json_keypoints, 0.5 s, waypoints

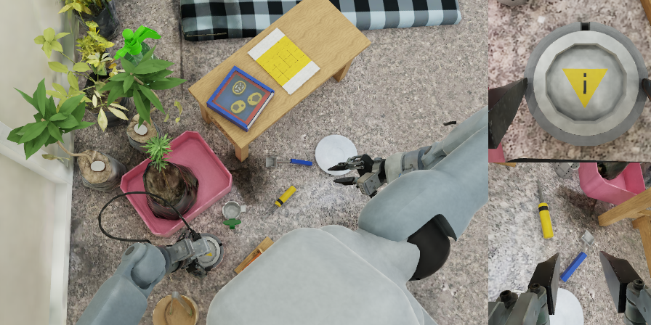R 159 -355 182, 53 52 -67, 82 -10 57, 37. L 244 37 46, -13 -42 -90, -96 29 0, 94. Camera 96 18 1436, 19 -16 -97, -65 -76 0
{"right": {"points": [95.2, -416.8, 262.1, 135.6, -352.1, 165.2, 182.3, -357.7, 197.9]}, "left": {"points": [259.4, 86.8, 153.7, 189.0, 53.5, 46.0, 298.1, 19.9, 45.6]}}

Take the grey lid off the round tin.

{"right": {"points": [95.4, -416.6, 262.2, 135.7, -351.9, 165.1, 182.8, -357.5, 198.1]}, "left": {"points": [259.8, 85.0, 153.5, 189.4, 51.5, 45.8, 298.9, 18.0, 45.5]}}
